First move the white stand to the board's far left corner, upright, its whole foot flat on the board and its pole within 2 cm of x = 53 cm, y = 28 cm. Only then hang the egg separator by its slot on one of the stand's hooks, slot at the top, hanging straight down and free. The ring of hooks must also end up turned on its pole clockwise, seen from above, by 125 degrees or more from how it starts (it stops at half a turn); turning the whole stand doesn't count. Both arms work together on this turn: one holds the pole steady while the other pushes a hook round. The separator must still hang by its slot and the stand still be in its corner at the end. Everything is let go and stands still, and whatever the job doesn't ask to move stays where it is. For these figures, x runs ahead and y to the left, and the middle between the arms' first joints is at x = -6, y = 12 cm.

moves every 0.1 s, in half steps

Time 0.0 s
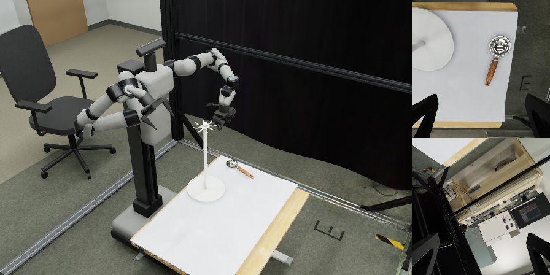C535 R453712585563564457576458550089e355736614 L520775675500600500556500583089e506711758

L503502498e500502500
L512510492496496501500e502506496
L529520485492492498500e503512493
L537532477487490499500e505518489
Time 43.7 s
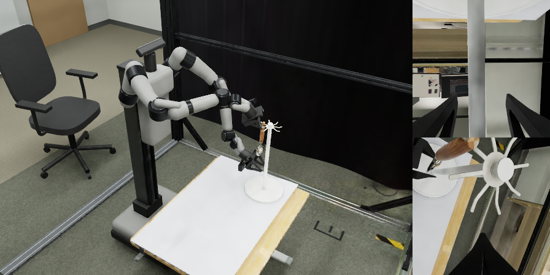C535 R562740617556582507582445484000e446701595 L572815633578541453552499586049e512729709

R502498503 L504506492499500503500
R503498501 L505506494
R503498501 L504506492
R504498502 L504506492501500504500
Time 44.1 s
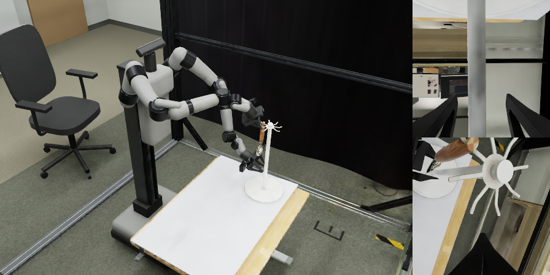C535 R562740617556582507582445484000e446701595 L574815632578542454551499586049e512730707

R504498502 L504504492
R502498503 L504504492
R502498503 L507506493
R502498503 L505506494
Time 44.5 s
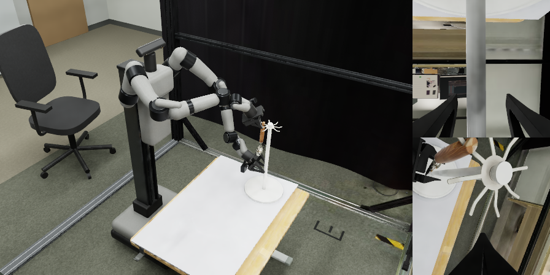C535 R562740618556582507582445484000e446701595 L576815631578542454551499586049e512730706

R503498505 L504506492502500503500
L500506493
L498502494
hold
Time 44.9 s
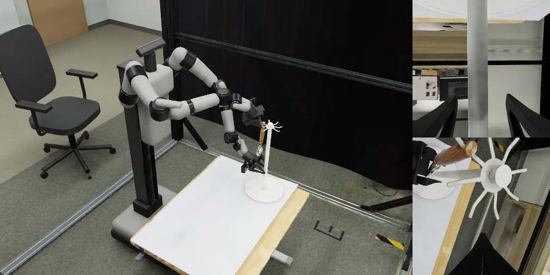C535 R563740618556582508582445484000e447701596 L576816630578543455551499586049e512730705

hold
hold
L498502497499500503460
L497500495498500501460
L497500495498500501465
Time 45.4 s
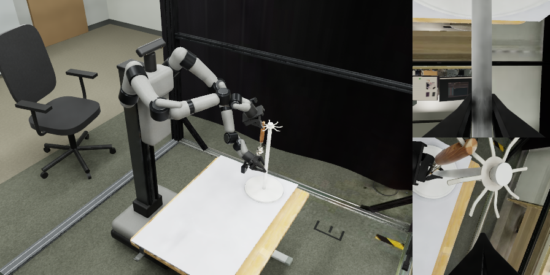C535 R563740618556582507582445484000e447701596 L576816630578543455551499586019e512730705

L499502498500500500482
L499502498500500500482
L499502498500500500482
R514514500
R527530503
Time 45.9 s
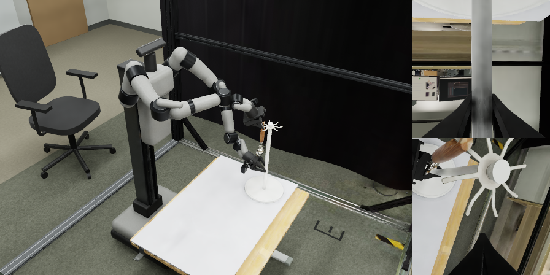C535 R564741617556582506582445483000e448702597 L576816630578543455550499586019e512731705

R532542512
R530546516
R526538513
R522532511
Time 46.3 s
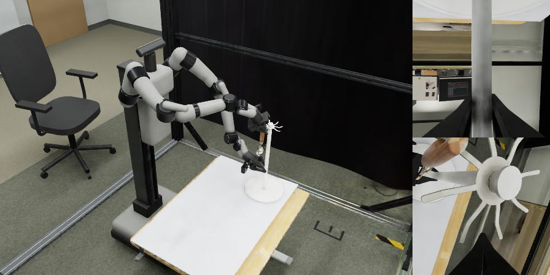C535 R570749618556583507582446483000e453706600 L576816630578543455550500586019e512731705

R507518510
R495508511499502498500
R485500510
R477502513499504498500
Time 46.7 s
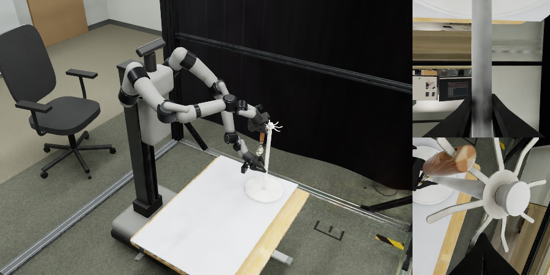C535 R569751621556582506582445482000e453707601 L576816630578543455550500586019e512731705

R473502514502508499500
R470502520500508500500
R474502530500508500500
R478500535500508500500
